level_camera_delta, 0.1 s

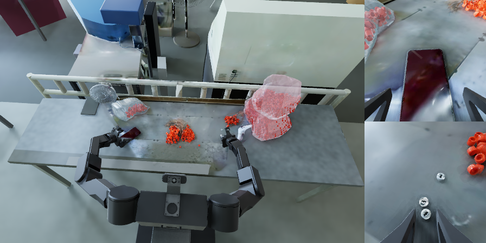R 309 1302 722, -28 64 71, 93 0 36, 27. L -387 1272 715, 63 55 55, 66 0 -75, 93. Camera 1316, 1 84 55, 100 -1 0

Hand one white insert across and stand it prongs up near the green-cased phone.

R500500501500500500498 L500500500500500500501
